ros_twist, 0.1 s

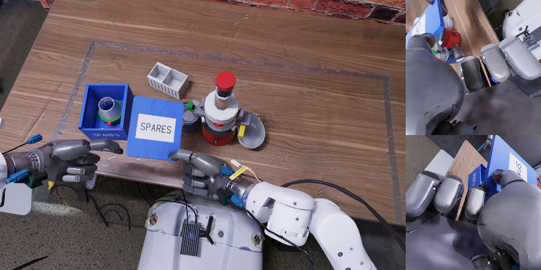R 357 103 216, 6 98 18, -6 -17 98, 5, tips -44 -156 224, -43 -166 226, -20 -138 138, 3 -141 131, 16 -149 122. L 343 216 233, 13 -99 -10, 4 11 -99, 29, tips -70 152 212, -69 190 213, -36 150 119, -14 155 117, 2 161 108. Camera 187 0 810, 36 6 -93, 17 -99 0

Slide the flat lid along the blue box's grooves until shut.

right_twist: {linear: {x: 0.000, y: 0.000, z: 0.000}, angular: {x: 0.00, y: 0.00, z: 0.00}}
right_gripper: {position: 0.000}
right_thumb: {thumb_x: 0.000, thumb_y: 0.000, thumb_z: 0.000}
right_index: {index_x: 0.000, index_y: 0.000, index_z: 0.000}
right_middle: {middle_x: 0.000, middle_y: 0.000, middle_z: 0.000}
right_ring: {ring_x: 0.000, ring_y: 0.000, ring_z: 0.000}
right_little: {little_x: 0.000, little_y: 0.000, little_z: 0.000}
left_twist: {linear: {x: 0.002, y: -0.031, z: -0.003}, angular: {x: 0.17, y: -0.03, z: -0.03}}
left_gripper: {position: 0.028}
left_thumb: {thumb_x: 0.000, thumb_y: 0.000, thumb_z: 0.000}
left_index: {index_x: 0.000, index_y: 0.000, index_z: 0.000}
left_middle: {middle_x: 0.000, middle_y: 0.000, middle_z: 0.000}
left_ring: {ring_x: 0.000, ring_y: 0.000, ring_z: 0.000}
left_little: {little_x: 0.000, little_y: 0.000, little_z: 0.000}
